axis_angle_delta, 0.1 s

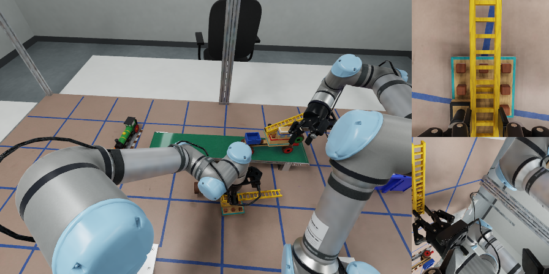R 414 -255 316, -79 52 -34, -58 -43 69, 72. L 305 -25 78, 0 2 -100, -99 -17 0, 31. Camera -110 57 897, 67 3 -74, 6 -100 1

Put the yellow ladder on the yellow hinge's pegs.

right position: 0.0 0.0 0.0; rotation: 0.23 0.48 -0.85 0.1; gripper: 7.2
left position: -0.1 0.0 -0.3; rotation: 0.37 0.93 -0.02 0.1; gripper: 0.0
